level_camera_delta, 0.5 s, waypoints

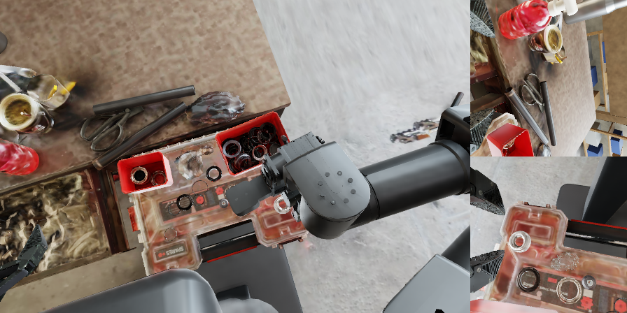R 126 679 28, 12 97 -23, -42 26 87, 52. L -439 590 -7, 3 56 83, 100 1 -5, 95. Camera 773, 0 98 20, 100 0 0

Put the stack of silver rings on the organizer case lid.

done
